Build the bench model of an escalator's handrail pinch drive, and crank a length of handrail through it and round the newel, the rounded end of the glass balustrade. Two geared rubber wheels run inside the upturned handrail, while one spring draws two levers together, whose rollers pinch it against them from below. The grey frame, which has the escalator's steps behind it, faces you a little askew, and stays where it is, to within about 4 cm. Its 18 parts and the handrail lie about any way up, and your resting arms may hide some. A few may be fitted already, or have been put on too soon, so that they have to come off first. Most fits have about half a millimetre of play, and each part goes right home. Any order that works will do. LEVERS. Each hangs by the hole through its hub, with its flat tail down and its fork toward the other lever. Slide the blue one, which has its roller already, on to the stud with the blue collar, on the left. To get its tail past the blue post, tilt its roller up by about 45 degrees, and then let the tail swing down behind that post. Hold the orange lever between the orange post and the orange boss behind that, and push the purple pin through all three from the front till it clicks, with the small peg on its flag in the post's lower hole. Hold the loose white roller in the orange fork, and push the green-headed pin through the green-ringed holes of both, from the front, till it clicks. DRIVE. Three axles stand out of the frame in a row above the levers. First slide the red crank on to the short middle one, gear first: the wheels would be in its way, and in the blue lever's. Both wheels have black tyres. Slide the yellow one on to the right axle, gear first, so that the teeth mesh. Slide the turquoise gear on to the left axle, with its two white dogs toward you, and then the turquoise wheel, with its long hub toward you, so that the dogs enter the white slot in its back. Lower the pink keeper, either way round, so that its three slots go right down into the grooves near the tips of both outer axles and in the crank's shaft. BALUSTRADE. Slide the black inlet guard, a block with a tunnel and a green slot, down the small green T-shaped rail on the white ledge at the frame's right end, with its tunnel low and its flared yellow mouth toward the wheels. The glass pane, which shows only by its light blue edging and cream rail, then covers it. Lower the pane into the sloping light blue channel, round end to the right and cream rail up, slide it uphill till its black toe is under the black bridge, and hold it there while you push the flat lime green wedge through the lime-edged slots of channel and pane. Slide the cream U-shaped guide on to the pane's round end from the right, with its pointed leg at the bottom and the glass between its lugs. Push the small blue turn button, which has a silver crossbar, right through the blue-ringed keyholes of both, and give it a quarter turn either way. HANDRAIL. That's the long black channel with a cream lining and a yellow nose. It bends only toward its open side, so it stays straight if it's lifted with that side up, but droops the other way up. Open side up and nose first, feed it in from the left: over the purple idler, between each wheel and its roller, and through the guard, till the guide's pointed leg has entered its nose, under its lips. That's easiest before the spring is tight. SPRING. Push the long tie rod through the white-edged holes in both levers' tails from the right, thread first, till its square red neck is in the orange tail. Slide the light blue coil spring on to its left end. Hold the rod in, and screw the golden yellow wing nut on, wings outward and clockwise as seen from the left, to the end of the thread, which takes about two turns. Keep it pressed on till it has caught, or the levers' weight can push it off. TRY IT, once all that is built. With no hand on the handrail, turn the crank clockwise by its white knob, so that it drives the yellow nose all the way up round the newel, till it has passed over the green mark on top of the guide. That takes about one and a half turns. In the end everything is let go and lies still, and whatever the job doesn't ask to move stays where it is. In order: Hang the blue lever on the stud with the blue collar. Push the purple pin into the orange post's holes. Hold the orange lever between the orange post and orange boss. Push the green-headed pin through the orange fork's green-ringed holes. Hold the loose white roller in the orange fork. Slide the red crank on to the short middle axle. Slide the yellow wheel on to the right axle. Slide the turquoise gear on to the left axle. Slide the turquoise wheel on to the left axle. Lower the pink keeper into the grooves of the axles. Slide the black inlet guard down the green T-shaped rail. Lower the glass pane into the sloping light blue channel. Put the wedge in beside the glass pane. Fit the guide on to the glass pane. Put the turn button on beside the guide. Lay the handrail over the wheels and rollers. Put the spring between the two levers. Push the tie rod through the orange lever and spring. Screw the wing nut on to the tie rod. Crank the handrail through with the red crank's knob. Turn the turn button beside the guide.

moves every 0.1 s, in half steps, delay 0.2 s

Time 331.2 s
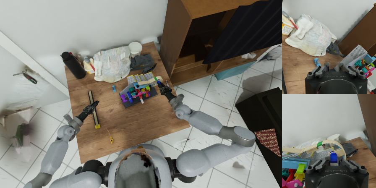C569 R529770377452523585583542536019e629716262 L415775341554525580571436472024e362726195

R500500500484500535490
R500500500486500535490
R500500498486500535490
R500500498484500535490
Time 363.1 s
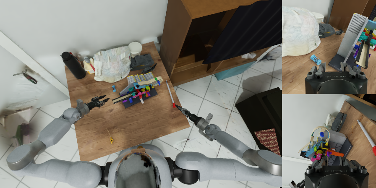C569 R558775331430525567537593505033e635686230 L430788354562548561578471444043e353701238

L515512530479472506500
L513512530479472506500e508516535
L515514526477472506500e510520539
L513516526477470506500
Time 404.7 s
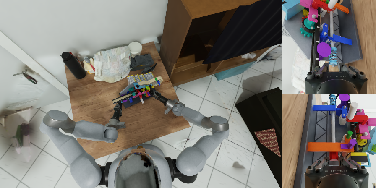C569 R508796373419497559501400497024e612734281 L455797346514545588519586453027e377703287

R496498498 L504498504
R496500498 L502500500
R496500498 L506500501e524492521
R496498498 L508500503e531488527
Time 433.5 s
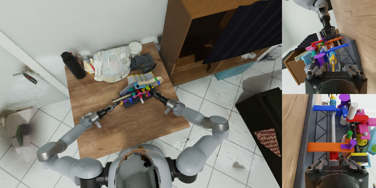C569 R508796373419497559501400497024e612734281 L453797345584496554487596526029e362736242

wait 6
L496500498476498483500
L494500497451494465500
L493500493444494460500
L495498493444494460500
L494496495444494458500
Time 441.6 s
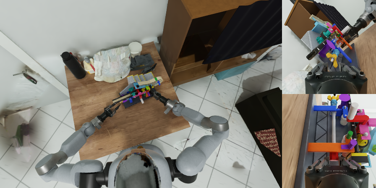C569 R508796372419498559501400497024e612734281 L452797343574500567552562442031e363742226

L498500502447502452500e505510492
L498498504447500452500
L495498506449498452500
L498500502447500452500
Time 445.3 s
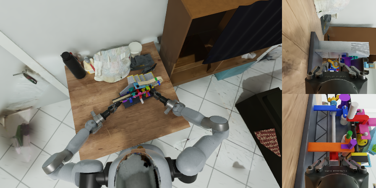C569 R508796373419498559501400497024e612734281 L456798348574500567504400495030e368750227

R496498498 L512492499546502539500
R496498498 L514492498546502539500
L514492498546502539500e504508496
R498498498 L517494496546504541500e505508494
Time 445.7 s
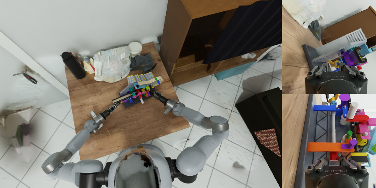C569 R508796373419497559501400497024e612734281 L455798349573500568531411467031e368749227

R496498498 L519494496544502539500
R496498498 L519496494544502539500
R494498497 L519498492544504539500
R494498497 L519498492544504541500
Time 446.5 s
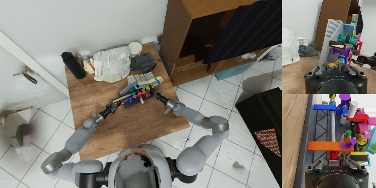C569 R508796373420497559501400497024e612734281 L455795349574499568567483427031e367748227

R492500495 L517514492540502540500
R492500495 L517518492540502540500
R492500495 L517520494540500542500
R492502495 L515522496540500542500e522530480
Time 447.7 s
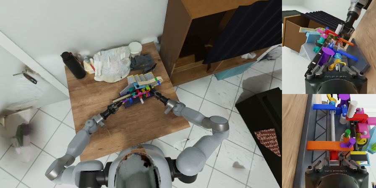C569 R509795373420497559501400496024e612734281 L459794346575498566527592472027e372755219

R492502495 L500522518544494543500e505506513
R492502495 L503510510544498541500
L500500500500500500500
L500500500500500500500
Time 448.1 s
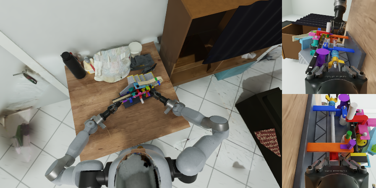C569 R508795373419497559501400497024e612734281 L457795347574500567505600494028e373755218

L497504490514502516500
L497504494507500509500
L499504494
hold
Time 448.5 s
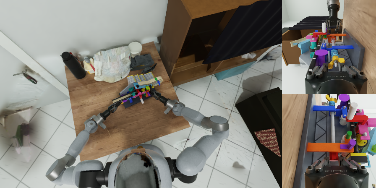C569 R508795373419497559501400497024e612734281 L457795347574500567500600500029e373755218

hold
L500502498
hold
L491504491
L483504486
L477504486
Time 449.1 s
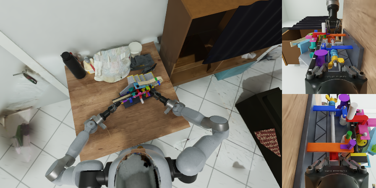C569 R508795373419497559501400497024e612734281 L456796346574500567500600500029e373755217

L477502488
L485506492479510490500
L492508499458520477500
L493502505452518475500
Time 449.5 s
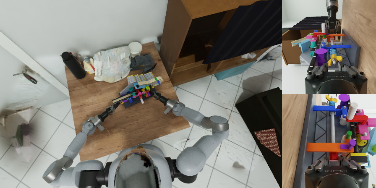C569 R508795372419497559501400497024e612734281 L453797343575501566502600496029e370752217

L496506504450512477500e475466546
L500506498448508476500e471458541
L500504500446504478500
L502504496446502478500
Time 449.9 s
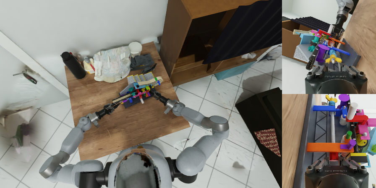C569 R508795372419497559501400497024e612734281 L452797344582508556518590461029e367747224

L504502496446502476500
L504502498446502476500
L502504500446502478500
L498502500446502478500
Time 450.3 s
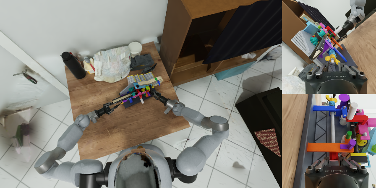C569 R508795372419497559501400497024e612734281 L452797344585514551532563429029e363741229

L498502500446500476500e509514509
L498504502446500476500e513522507
L500500504446500476500
L497500506446500476500
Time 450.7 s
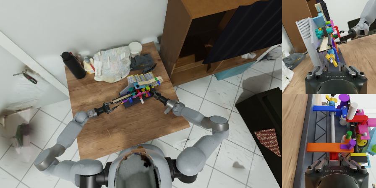C569 R508795372419497559501400497024e612734281 L453798343588518543539523411029e363740233

L498502504446498476500
L500506500444498476500
L500504502446500476500
L500502504469500487500
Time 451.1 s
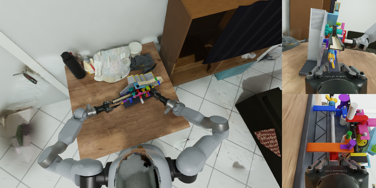C569 R508795372419497559501400497024e612734281 L453797343592518536539479411029e365743237

L497504506492500497500
Le504508496
Le504508496
hold
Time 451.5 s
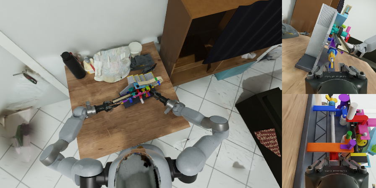C569 R508795372419497559501400497024e612734281 L453797343593516533536459416029e366745239

hold
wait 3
L509500507498498498500
L519498514496496496500
L525498515499496494500
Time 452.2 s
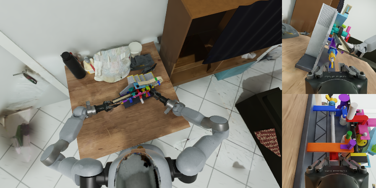C569 R508795372419497559501400497024e612734281 L453797344593516533537459416029e367746239

L523496511
L519496508500498496500
L512496505
L512498503
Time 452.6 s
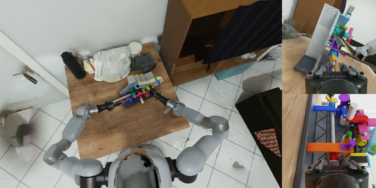C569 R508795372419497559501400497024e612734281 L457798346593514535537457418029e369748240

L510498505502500498500
L513498505
L513500505500500498500
L512500503
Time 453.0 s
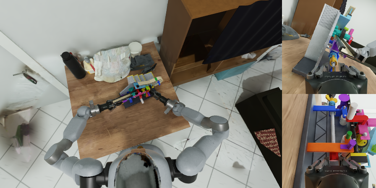C569 R508795372419497559501400497024e612734281 L459797347593513535537458417029e370749241

L508502501500500498500
L504500500500500498471
L502500498500500498471
L500500498500500500480
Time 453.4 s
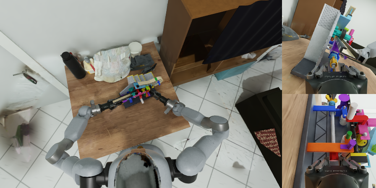C569 R508795372419497559501400497024e612734281 L460797348593511536537458417025e371750241

L502500498500500500480
L502500498500500500480
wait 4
L500500500515500508490
L502500500531500513490
L502500500538500516490
L502500500538500518490
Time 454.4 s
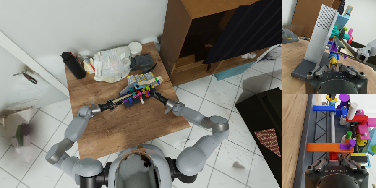C569 R508795372419497559501400497024e612734281 L461797348592512537539469413021e370750240

L502500500538500518490
L502500500538500518490
L502500500537500516490
L502500500537500516490e504510484
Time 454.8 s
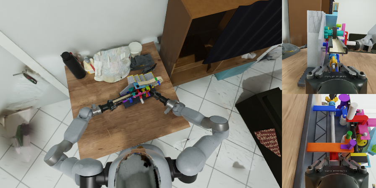C569 R508795372419497559501400497024e612734281 L461797348591512540541496409021e369749238

L500500500538500518490e506512483
L502500502538500518490
L502500502537500516490
L502500502537500516490
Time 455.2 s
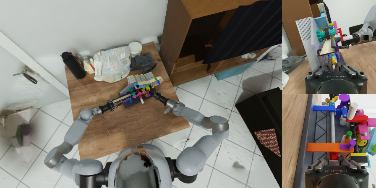C569 R508795372419497559501400497024e612734281 L461797348589512544539527412021e370750235

L502500502537500516490
L502500500537500516490e519526476
L502500502538498516490e523532472
L500500502538498516490
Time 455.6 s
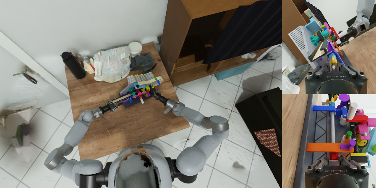C569 R508795372419497559501400497024e612734281 L461797348588511546534555423021e371752233

L500500502537500516490
L502500502537500516490
L502500502538498516490
L500500502538498516490
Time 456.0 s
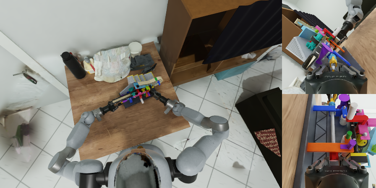C569 R508795372419497559501400497024e612734281 L461797348587508549525578442021e374756229

L502500500536500518490
L502500502536502518490
L502500502537500516490
L502500502538500516490e493492509
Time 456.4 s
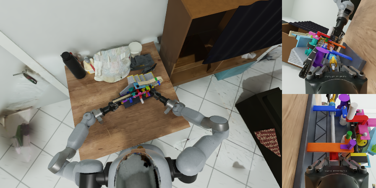C569 R508795372419497559501400497024e612734281 L461797348586505551513595470021e374756229

L502500502538500516490e484482516
L500500500538500518490
L502500502537500516490
L502498502537500516490
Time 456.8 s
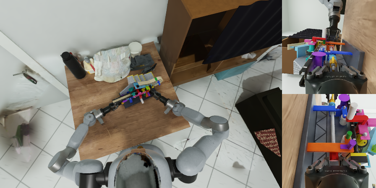C569 R508796372419497559501400497024e612734281 L461797349585501552502600494021e374756229

L502500502538500518490e497494514
L502500502538500516490e496494516
L502500502521500510490
hold
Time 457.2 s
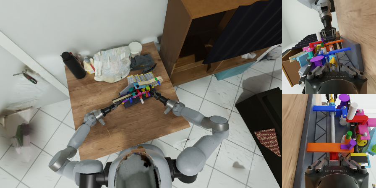C569 R508796372419497559501400497024e612734281 L462797349585497552488596525021e374756231

hold
hold
hold
L500500502500500500514
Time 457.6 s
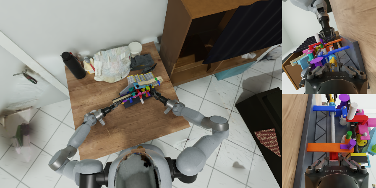C569 R508796372419497559501400497024e612734281 L462797349585497552487595527021e374756232

L500500502500500500509
L500500502500500500507
L500500500
hold
hold
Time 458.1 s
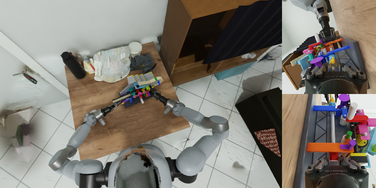C569 R508796372419497559501400497024e612734281 L462797349585497552487595527029e373756231

L487500495492498495500
L475500489483494490500
L465502484462492482500
L466498482446494474500
L475496485440496474500
L485496490438498473500e468456501
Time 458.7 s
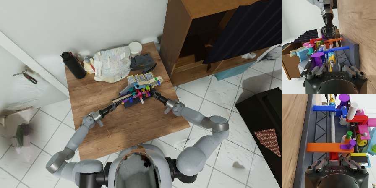C569 R508796372419497559501400497024e612734281 L457798347583499556497600506029e371753228

L497494494439500471500e470456515
L503498494438502473500
L507498495438502473500
L502498496440502474500
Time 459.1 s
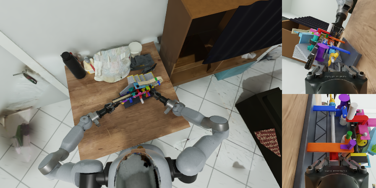C569 R508796372419497559501400497024e612734281 L453798346582508557518590461029e365745228

L502498496439502471500
L498502498438502473500
L496504500438502473500
L496502502438500473500e507508513
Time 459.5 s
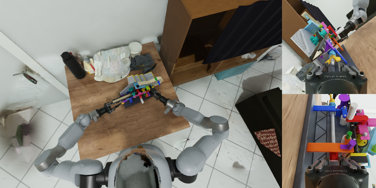C569 R508796372419497559501400497024e612734281 L454797345585515550534558426029e363740232

L496504502436500473500e511516509
L496498504439498471500
L493500505438498473500
L496502504436500473500
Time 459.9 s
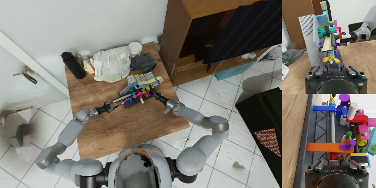C569 R508796372419497559501400497024e612734281 L455797344589518541540510409029e363741236

L498502504436500473500
L494502503438498473500
L494502503439498471500e522528518
L496506504437500471500e526532519
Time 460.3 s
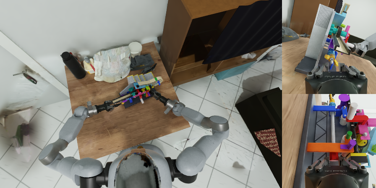C569 R508796372419497559501400497024e612734281 L454797344593517533537460416029e366743241

L493502507437498471500
L491502507436498473500
L494504503463498486500
L496506504490500497500
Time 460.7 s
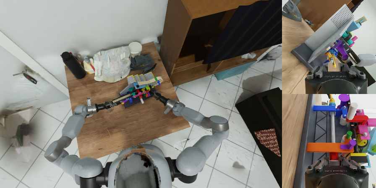C569 R508796372419497559501400497024e612734281 L454796344596510526524420445029e370748245

L496502502
hold
hold
hold
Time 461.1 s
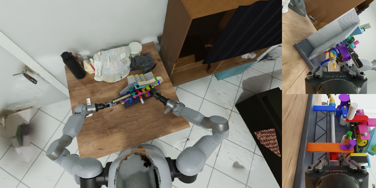C569 R508796372419497559501400497024e612734281 L454797345596509526520414454029e371749247

L500500500473500489500
L500500500446500476500
L498500502464498482500
L496508502490498497500
hold
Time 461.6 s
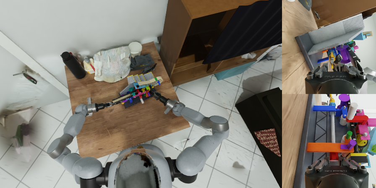C569 R508796372419497559501400497024e612734281 L454796345597505524511404473029e372749249

hold
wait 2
L508498505
L519496510498496498500
L527494513
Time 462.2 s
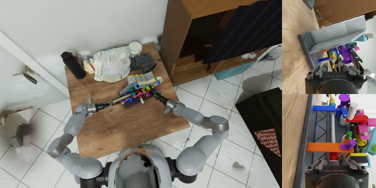C569 R508796372419497559501400497024e612734281 L454797345597505525511404475029e372749249

L525496509500496498500e495488513
L517496508e490480515
L510500499
L510500501500500498500
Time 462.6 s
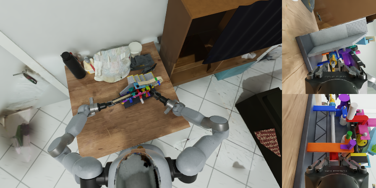C569 R508796372419497559501400497024e612734281 L458797347596503528510403476029e372749250

L512498505
L513498505502498498500e494484515
L512500505e490478517
L512502501500498502500
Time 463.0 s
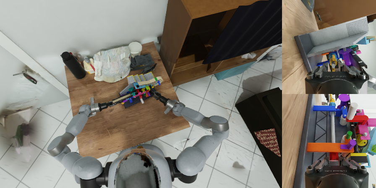C569 R508796372419497559501400497024e612734281 L460797348596503529510403476029e372748251

L508500503500498500471
L504498498500500500471
L500498500500500500480
L500498500500500500480
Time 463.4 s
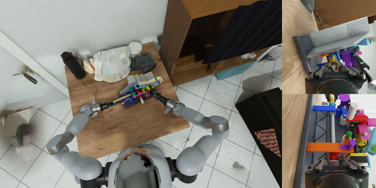C569 R508796372419497559501400497024e612734281 L462797349595503530510404476021e371745253

L500498500500502500480
hold
hold
hold
hold
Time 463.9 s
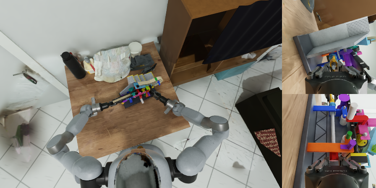C569 R508796372419497559501400497024e612734281 L462797349595503530511403476021e371745253

L502500500517500508490
L502500500533500514490
L502498500538500516490
L502498500538500518490
L502498500538500518490
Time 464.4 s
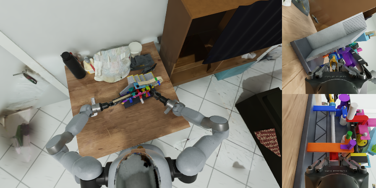C569 R508796372419497559501400497024e612734281 L462797349595505530517409461021e370744253

L502498500538500516490
L502500500538500516490
L502500500538500518490
L502498500538500518490
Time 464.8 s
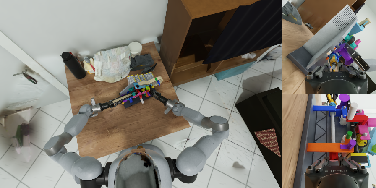C569 R508796372419497559501400497024e612734281 L462797349594508532527426438021e369743251

L502498500538500516490
L502498500538500516490
L502498500538498516490
L502498500538498516490e496504481
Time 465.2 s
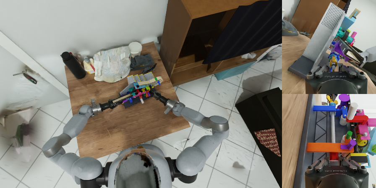C569 R508796372419497559501400497024e612734281 L462797349593511534535451420021e367742249

L502498500538500518490e498506482
L502498500536500518490
L502498500537500516490
L502498500538500516490
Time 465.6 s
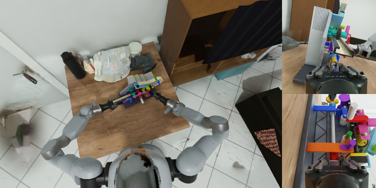C569 R508796372419497559501400497024e612734281 L462797349591513538540484410021e366742246

L502498500538500516490
L502498500538500516490
L502500500538500516490
L502498500538500516490e504516478
